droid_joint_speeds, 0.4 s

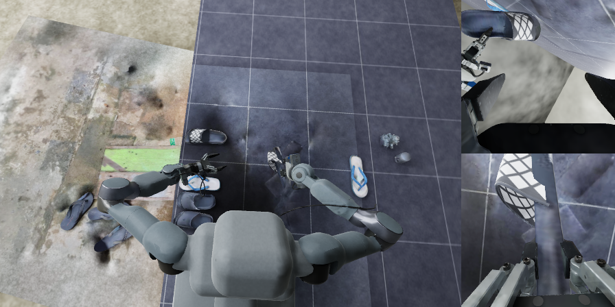R joints -32 29 -32 110 107 -41 49, 396 -240 209, 25 7 -96, 17 -98 -3, 23. L joints 10 -36 83 -78 89 30 -36, 438 99 239, 40 -88 -23, 77 47 -44, 97. Camera 70 49 1541, 30 1 -95, 5 -100 1

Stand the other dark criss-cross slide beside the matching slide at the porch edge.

[0.50, 0.18, -0.38, -0.09, 0.46, 0.00, -0.35, 1.00, 0.10, 0.02, -0.16, 0.00, 0.07, -0.06, 0.00, 0.04]
